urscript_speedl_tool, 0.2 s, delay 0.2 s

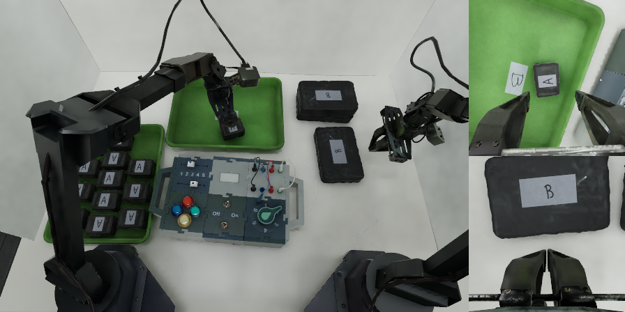R 376 675 353, -22 98 1, 8 1 100, 0. L -32 638 449, 24 97 0, 24 -6 -97, 66. Camera 746, -2 90 44, 100 2 0

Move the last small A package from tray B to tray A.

speedl(in_tool([0.000, 0.000, 0.000, 0.00, 0.00, 0.00]), a=5) # right
rq_move(255) # right
speedl(in_tool([0.002, 0.001, 0.093, 0.07, -0.20, -0.10]), a=5) # left
rq_move(0) # left
